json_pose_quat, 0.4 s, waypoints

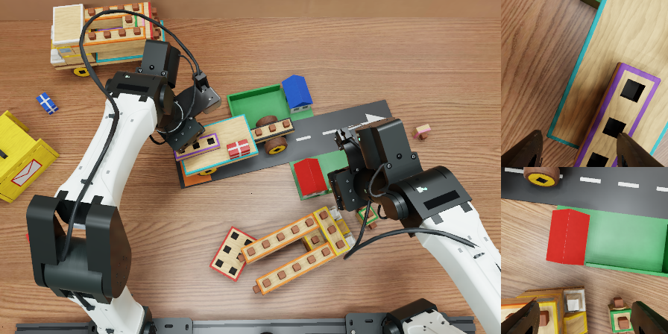R 268 -147 170, 39 16 -91, 35 -94 -1, 61. L 389 158 125, 19 -18 -97, -77 -63 -3, 50. Camera 31 40 899, 34 -1 -94, -2 -100 0
{"right": {"position": [0.268, -0.147, 0.170], "rotation": [0.043, -0.960, -0.175, -0.213], "gripper": 0.061}, "left": {"position": [0.389, 0.158, 0.125], "rotation": [0.041, 0.895, -0.426, 0.125], "gripper": 0.050}}

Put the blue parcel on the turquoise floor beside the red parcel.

{"right": {"gripper": 0.062}, "left": {"position": [0.429, 0.289, 0.121], "rotation": [-0.015, 0.978, -0.119, 0.172], "gripper": 0.049}}
